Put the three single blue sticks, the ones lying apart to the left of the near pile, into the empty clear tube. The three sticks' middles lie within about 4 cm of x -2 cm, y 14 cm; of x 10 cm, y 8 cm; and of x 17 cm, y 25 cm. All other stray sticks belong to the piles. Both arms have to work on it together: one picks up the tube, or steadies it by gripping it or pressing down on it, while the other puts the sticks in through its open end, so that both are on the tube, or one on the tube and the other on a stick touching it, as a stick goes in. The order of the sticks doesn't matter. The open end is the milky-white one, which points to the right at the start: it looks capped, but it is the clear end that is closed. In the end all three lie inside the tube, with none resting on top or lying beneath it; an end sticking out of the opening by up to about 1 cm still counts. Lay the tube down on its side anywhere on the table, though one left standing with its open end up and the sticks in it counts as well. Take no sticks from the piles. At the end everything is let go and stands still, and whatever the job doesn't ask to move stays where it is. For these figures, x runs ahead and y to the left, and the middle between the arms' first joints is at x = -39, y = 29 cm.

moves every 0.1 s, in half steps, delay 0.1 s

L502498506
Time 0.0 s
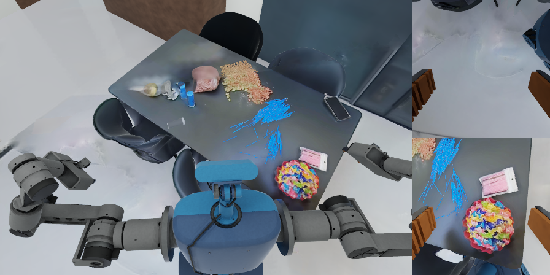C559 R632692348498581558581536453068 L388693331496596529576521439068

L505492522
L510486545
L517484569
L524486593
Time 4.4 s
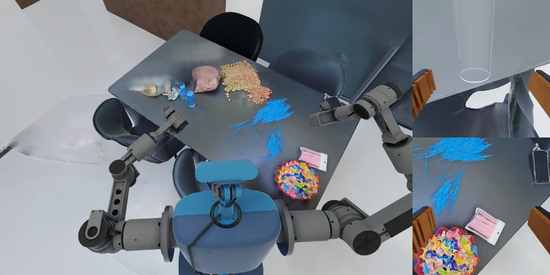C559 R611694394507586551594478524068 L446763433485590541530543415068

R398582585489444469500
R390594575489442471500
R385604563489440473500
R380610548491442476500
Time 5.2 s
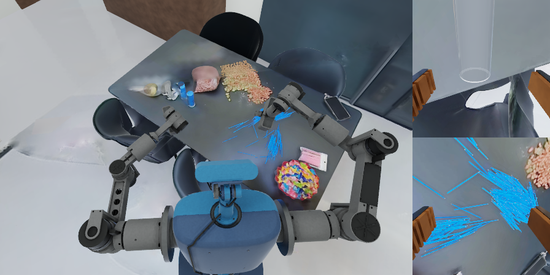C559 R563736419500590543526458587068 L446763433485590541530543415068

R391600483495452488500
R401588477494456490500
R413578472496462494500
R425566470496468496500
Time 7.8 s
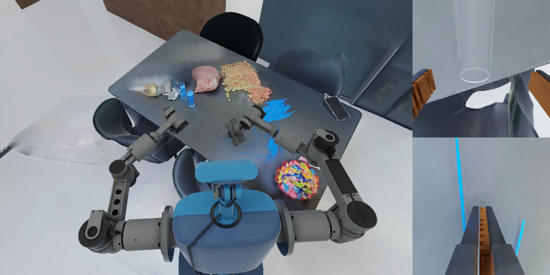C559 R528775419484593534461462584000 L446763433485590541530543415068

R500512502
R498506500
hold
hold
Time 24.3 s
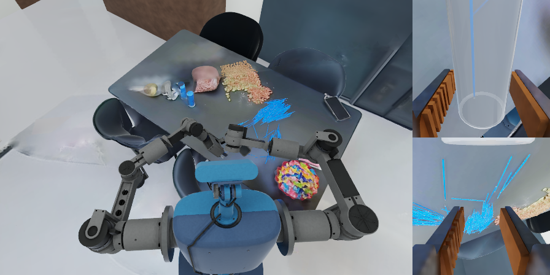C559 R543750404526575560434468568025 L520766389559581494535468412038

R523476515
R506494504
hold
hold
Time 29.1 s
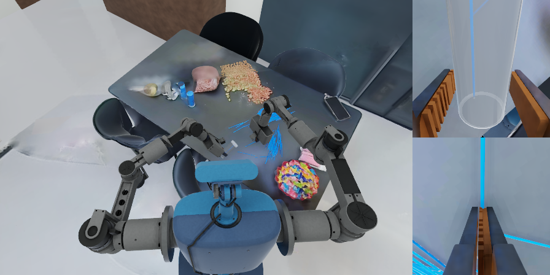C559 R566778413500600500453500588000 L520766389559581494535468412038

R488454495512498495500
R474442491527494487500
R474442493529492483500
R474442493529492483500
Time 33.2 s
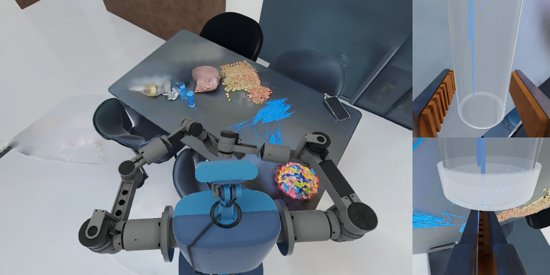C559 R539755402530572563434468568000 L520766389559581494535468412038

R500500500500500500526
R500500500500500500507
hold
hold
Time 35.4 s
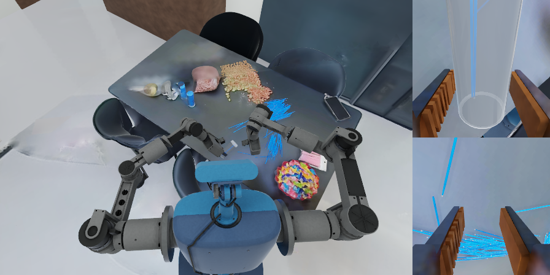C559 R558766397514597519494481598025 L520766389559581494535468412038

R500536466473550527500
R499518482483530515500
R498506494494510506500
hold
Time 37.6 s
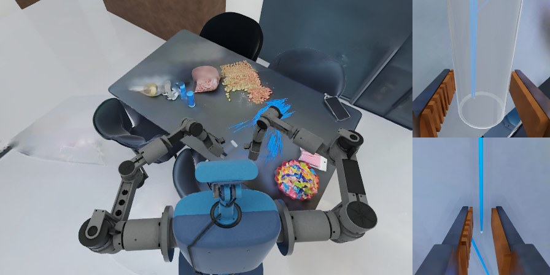C559 R558778391500600500527500596013 L520766389559581494535468412038

R500504500
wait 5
R500500500
hold
R500500500500500500487
R500500500500500500487
hold
hold
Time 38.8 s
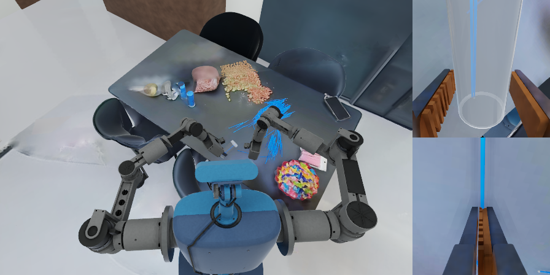C559 R558778392500600501528499596000 L520766389559581494535468412038

hold
R500484500
R500470500
R509466514506488492500
R519466529513478485500
R515466531515476483500
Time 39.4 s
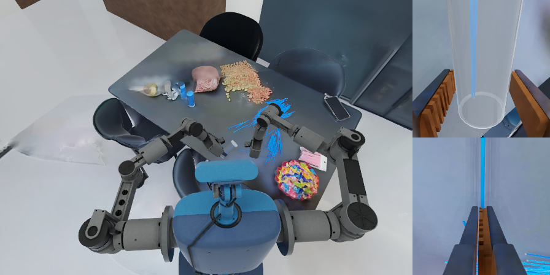C559 R559773393504600503521496598000 L520766389559581494535468412038

R513466531515474483500
R511466529515474483500
R507466524515476483500
R503466522515476483500
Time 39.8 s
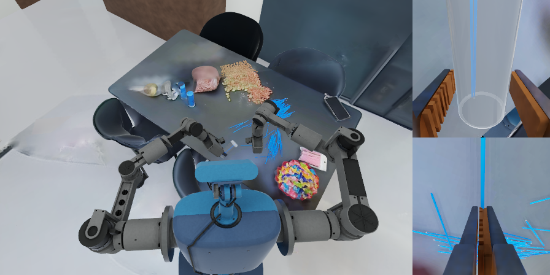C559 R562765400515597516500484599000 L520766389559581494535468412038

R501466522515476483500
R497466520515476483500
R491466518515476483500
R487464513515474483500
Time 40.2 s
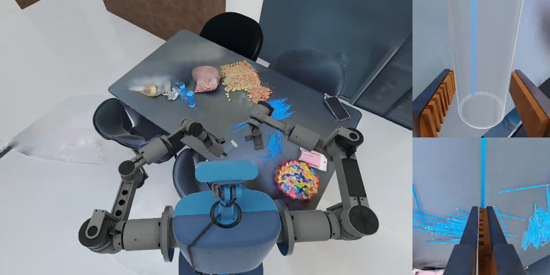C559 R562758404524592531479474594000 L520766389559581494535468412038

R487466511513474481500
R483466511513476481500
R480466509515476483500
R476468507515476483500
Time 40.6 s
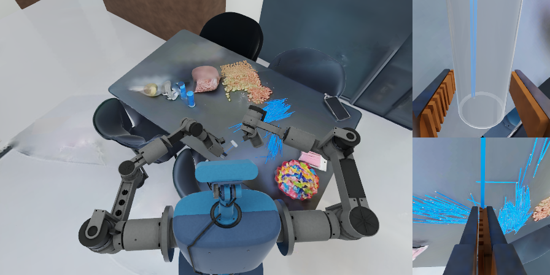C559 R559751407529584545457469585000 L520766389559581494535468412038

R472466503515474483500
R468466500515474483500
R468466500515476483500
R480480499508486490500
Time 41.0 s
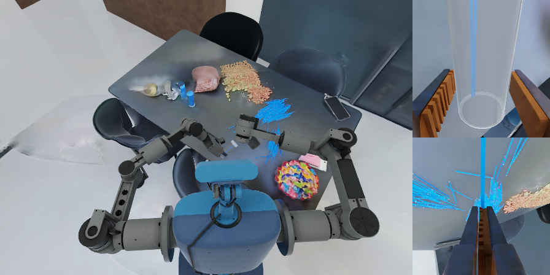C559 R553743407530574560438467571000 L520766389559581494535468412038

R494496500
R500502502
hold
hold
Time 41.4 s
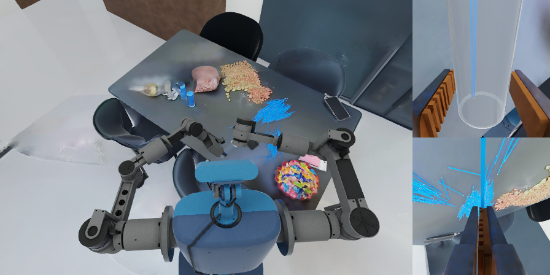C559 R551741407529572563434467568000 L520766389559581494535468412038

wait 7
R476522491
R434564467
R424570456
R459534474
R492508494
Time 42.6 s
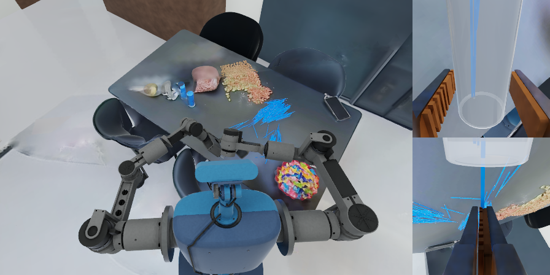C559 R539752401528572563433468567000 L520766389559581494535468412038

hold
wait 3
R496508502498502500500
R494516506
R494516504
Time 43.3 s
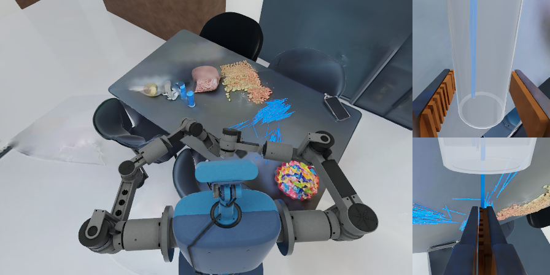C559 R540753402530572562435468569000 L520766389559581494535468412038

R494512500
R496508498
R496506498
R496502498
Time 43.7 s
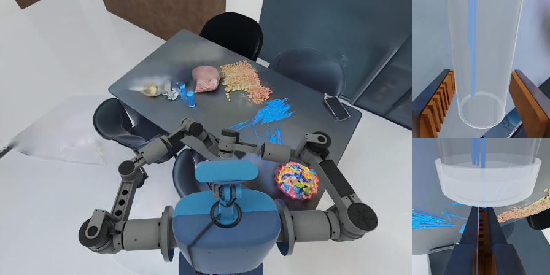C559 R539755402530572562434468569000 L520766389559581494535468412038

hold
R500500500500502500526
R500500500500502500526
R500500500500500500507
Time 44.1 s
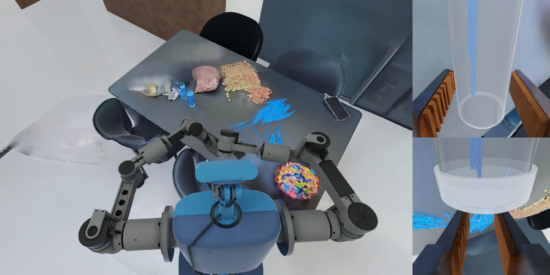C559 R538755402530572562435468569022 L520766389559581494535468412038

hold
hold
hold
R527470517
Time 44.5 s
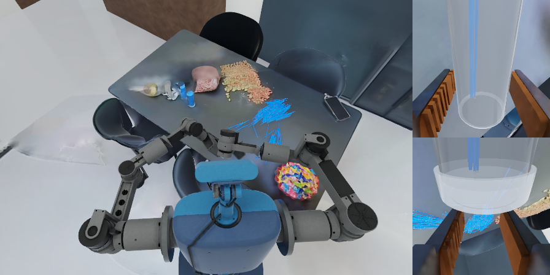C559 R538755402530572562435468569025 L520766389559581494535468412038

R556440535
R568430543500500500540
R568430543500500502540
R539460526502502502515
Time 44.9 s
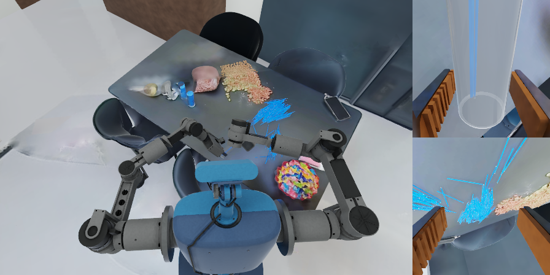C559 R549744409530573562434469569059 L520766389559581494535468412038

R512490507
R500500500
hold
hold
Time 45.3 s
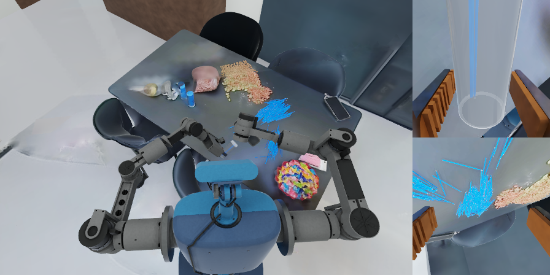C559 R553740411530572562435468569066 L520766389559581494535468412038

L494502506510510506490
L487504511521520513490
L487506513523520515490
L487506513523520515490
L487506513523522515490
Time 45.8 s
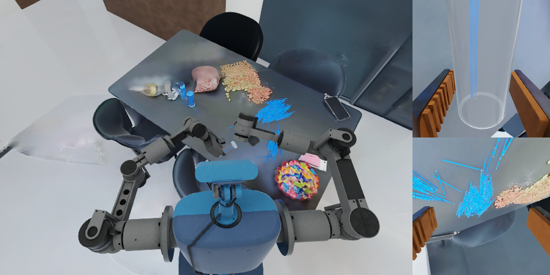C559 R553740411530572562435468569066 L518766391551586498524484404038

L487506513523520515490
L489504512521520515490
L487504515521520515490
L487504515523520515490
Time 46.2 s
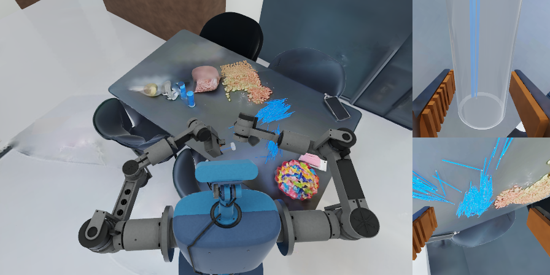C559 R553740411530572562435468569066 L515768394541591506509503400038

L489506514523522515490
L487506513523520515490
L487506513523520515490
L487506513523522515490
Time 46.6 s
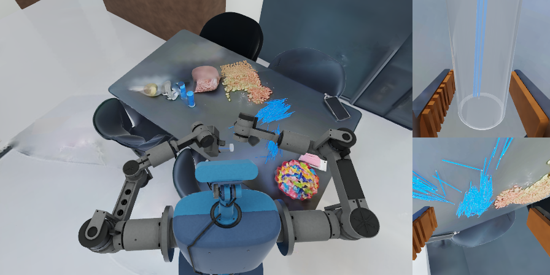C559 R552740411530572562435468569066 L513768397532593518491521403038

L487504513523520515490
L487504515523520515490
L487504515523520515490
L487504515523520515490
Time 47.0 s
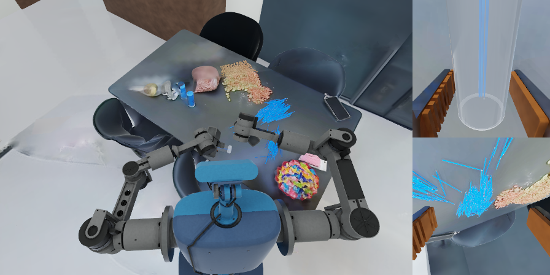C559 R552740411530572562435468569066 L511769400525592530472536411038

L487506515523520515490
L494510508512512509490
L498512500
L500510500
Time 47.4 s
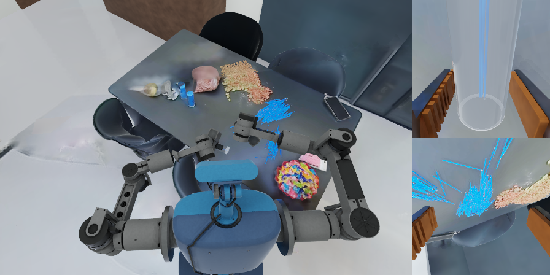C559 R552740411530572562435468569066 L508771402521590538459544420038

L500506500
L500502500500500500514
L500502502500500500509
hold
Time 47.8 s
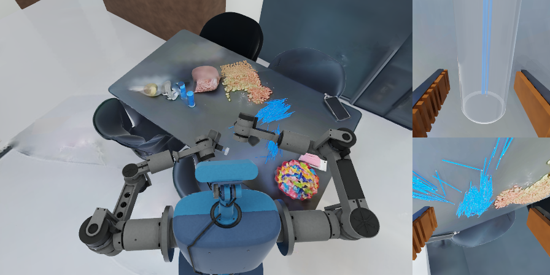C559 R552740411530572562435468569066 L508772402521590538459543420048

hold
hold
hold
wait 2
L493470488
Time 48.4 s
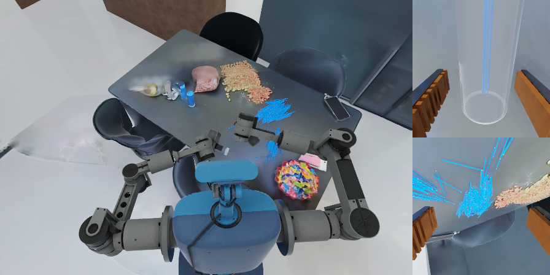C559 R552740411530572562435468569066 L508772403521590538459543420047

L485442475
L487430479502500500520
L491424488502500500520
L491422488500500500505
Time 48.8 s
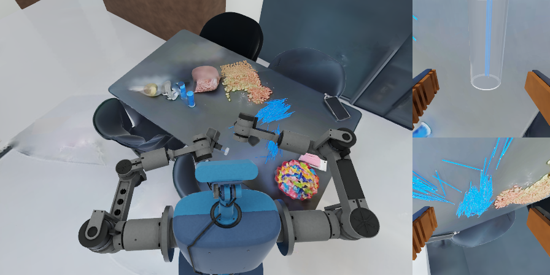C559 R552740411530572562435468569066 L506760398522590538459544420065

L493422488
L496456494
L498490500
hold
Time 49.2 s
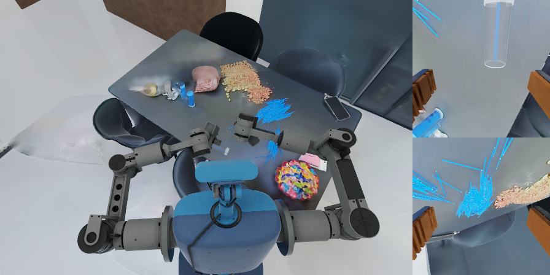C559 R552740411530572562435468569066 L505748397522590539459545421067

hold
hold
hold
hold
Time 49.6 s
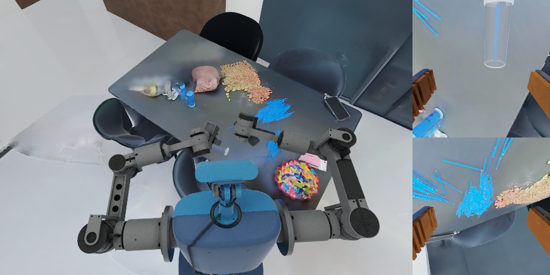C559 R552740411530572562435468569066 L505748397522590539459544421067

hold
hold
hold
hold
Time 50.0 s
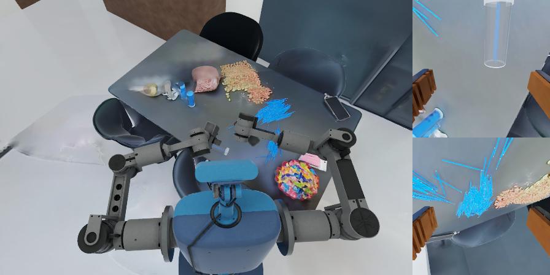C559 R552740411530572562435468569066 L505748397522590539459544421067

hold
hold
hold
hold
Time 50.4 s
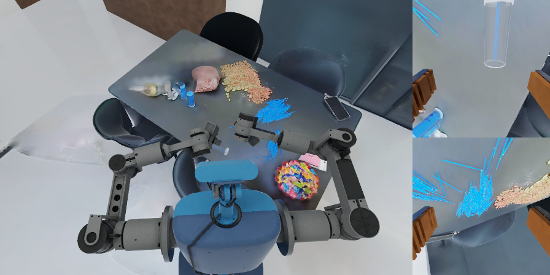C559 R552740411530572562435468569066 L505748397522590539459544421067

done
